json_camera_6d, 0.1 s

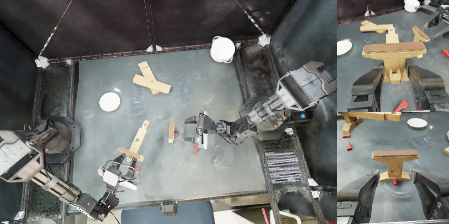R 55 79 853, -93 5 36, 7 -95 31, 53. L -145 169 777, 36 -72 59, 93 35 -14, 33. Camera 923, -2 -31 -95
{"right": {"position": [0.055, 0.079, 0.853], "rotation": [-0.358, -0.317, -0.878, 0.073, -0.947, 0.312], "gripper": 0.053}, "left": {"position": [-0.145, 0.169, 0.777], "rotation": [0.100, -0.596, -0.797, 0.927, 0.347, -0.143], "gripper": 0.033}}

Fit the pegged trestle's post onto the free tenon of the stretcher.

{"right": {"position": [0.056, 0.079, 0.856], "rotation": [-0.363, -0.316, -0.876, 0.070, -0.947, 0.313], "gripper": 0.054}, "left": {"position": [-0.145, 0.169, 0.777], "rotation": [0.100, -0.595, -0.798, 0.927, 0.347, -0.142], "gripper": 0.000}}
